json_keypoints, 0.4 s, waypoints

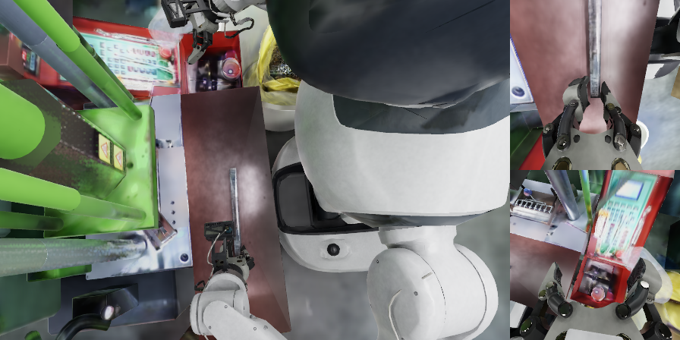R 357 -344 143, 77 22 -60, 28 -96 1, 121. L 263 178 24, -12 -43 -90, -99 2 12, 18. Camera 217 159 937, -2 -20 -98, -100 10 0
{"right": {"points": [264.3, -370.1, 215.0, 337.2, -276.2, 142.6, 376.3, -411.3, 143.6]}, "left": {"points": [277.1, 229.7, 131.2, 244.0, 178.5, 26.0, 282.1, 177.8, 21.4]}}

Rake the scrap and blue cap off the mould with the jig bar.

{"left": {"points": [279.6, 220.5, 155.2, 239.0, 174.1, 51.8, 257.6, 177.1, 45.1]}}
